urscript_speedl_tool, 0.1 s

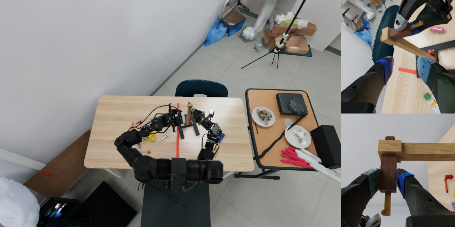R 129 1032 555, -67 1 74, 0 100 -2, 19. L 62 992 505, 68 50 53, 16 61 -77, 31. Camera 1328, 0 89 46, 100 0 0

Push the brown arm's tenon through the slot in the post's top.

speedl(in_tool([0.000, 0.000, 0.000, 0.00, 0.00, 0.00]), a=5) # right
rq_move(162) # right
speedl(in_tool([-0.142, 0.088, 0.021, -0.11, -0.31, -0.46]), a=5) # left
rq_move(129) # left
